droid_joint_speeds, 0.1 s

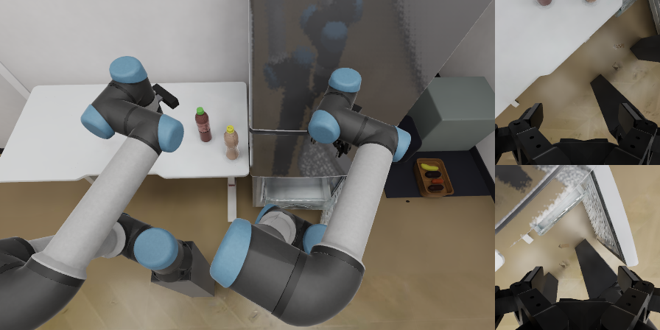R joints -210 -118 121 -92 -95 12, 303 -297 775, -7 -7 -100, -66 -74 10, 85. L joints -205 -118 115 -89 -90 18, 328 248 817, 1 -1 -100, -68 -74 -1, 85. Camera -191 -20 1560, 49 -1 -87, -2 -100 0

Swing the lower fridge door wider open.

[-0.54, -0.22, 0.58, -0.20, -0.55, -0.69, 0.00, 0.00, 0.00, 0.00, 0.00, 0.00, 0.00, 0.00]
